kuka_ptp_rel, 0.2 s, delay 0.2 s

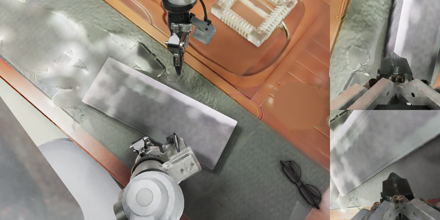R joints -80 60 -2 122 87 -35 49, 243 -11 78, 27 47 -84, -6 -87 -50, 0. L joints -20 -62 94 -72 -82 38 36, 409 74 78, -30 -40 -87, -74 -47 47, 0. Camera 144 -201 969, 19 24 -95, 78 -63 0

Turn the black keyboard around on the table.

R: PTP_REL {A1 3.18, A2 -2.75, A3 -3.87, A4 -0.64, A5 3.15, A6 3.50, A7 0.46}
L: PTP_REL {A1 -1.13, A2 -2.87, A3 4.12, A4 2.48, A5 -1.95, A6 -1.76, A7 2.66}
